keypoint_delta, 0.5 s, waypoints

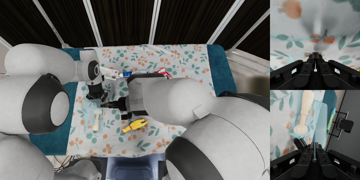R -166 773 216, -91 42 4, -42 -88 -24, 3. L -209 840 241, 6 78 -62, 100 1 10, 1. Camera 869, 1 93 37, 100 -1 0

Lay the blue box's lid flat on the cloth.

R503495498500499500503507502 L500497501496500501505500502
